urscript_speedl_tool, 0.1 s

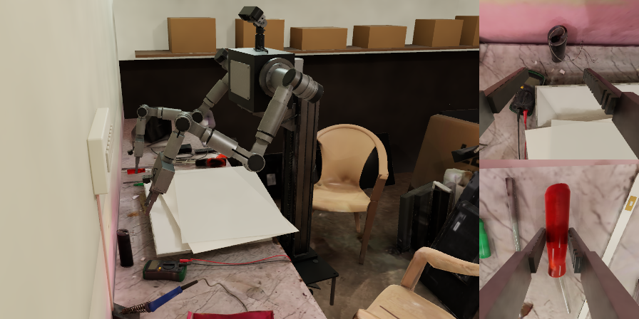R -535 802 2034, -15 98 -11, -24 7 97, 23. L -307 632 1266, -41 90 -10, -23 0 97, 62. Base. Camera 843, 0 34 94, 100 0 0

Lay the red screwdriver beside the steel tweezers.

speedl(in_tool([0.008, -0.007, 0.073, 0.00, -0.02, 0.00]), a=5) # right
rq_move(255) # right
speedl(in_tool([0.000, 0.000, 0.000, 0.00, 0.00, 0.00]), a=5) # left
rq_move(82) # left
set_base([0.000, 0.000, 0.00])
